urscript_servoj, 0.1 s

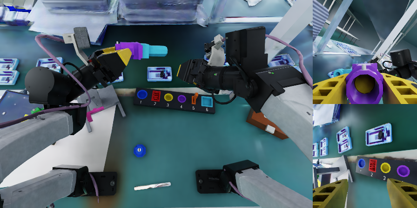R joints 12 67 50 -32 -24 31, 296 -101 185, 52 52 -68, 0 -80 -60, 51. L joints -4 77 24 76 53 -55, 304 74 286, 49 -84 23, -76 -29 58, 38. Camera 22 2 590, 41 -1 -91, -2 -100 0
servoj([0.2052, 1.1624, 0.8719, -0.5521, -0.4138, 0.5478]) # right
rq_move(117) # right
servoj([-0.0776, 1.3456, 0.4129, 1.3212, 0.9326, -0.9574]) # left
rq_move(152) # left

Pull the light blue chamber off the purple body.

servoj([0.1699, 1.1341, 0.7955, -0.3378, -0.6745, 0.6616]) # right
rq_move(114) # right
servoj([-0.0292, 1.3299, 0.3713, 1.3442, 0.9701, -1.2206]) # left
rq_move(201) # left
